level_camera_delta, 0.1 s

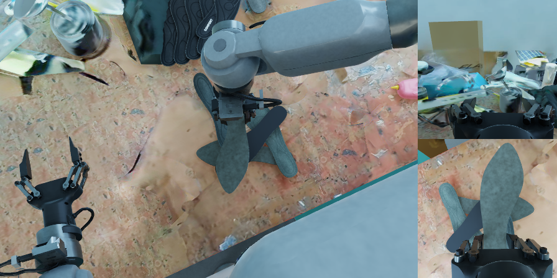R 62 1022 281, 10 99 -9, -99 10 -5, 42. L -301 855 187, -28 26 92, 96 0 29, 84. Camera 1130, 0 97 23, 100 0 0

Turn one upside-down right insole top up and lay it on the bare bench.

R490495505488515499478 L511503501498508491487
